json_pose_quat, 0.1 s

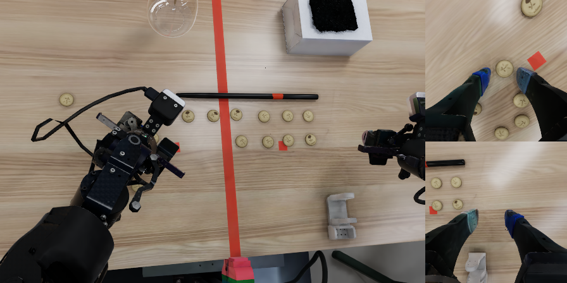R 287 -262 93, 49 -3 -87, -6 -100 0, 33. L 306 146 12, 33 -25 -91, -61 -79 0, 35. Camera 151 201 701, 20 -24 -95, -6 -97 23
{"right": {"position": [0.287, -0.262, 0.093], "rotation": [0.008, 0.966, -0.030, 0.256], "gripper": 0.033}, "left": {"position": [0.306, 0.146, 0.012], "rotation": [0.068, 0.925, -0.315, 0.201], "gripper": 0.035}}

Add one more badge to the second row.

{"right": {"rotation": [0.007, 0.966, -0.029, 0.256]}, "left": {"position": [0.305, 0.142, 0.009], "rotation": [0.070, 0.924, -0.320, 0.200], "gripper": 0.012}}
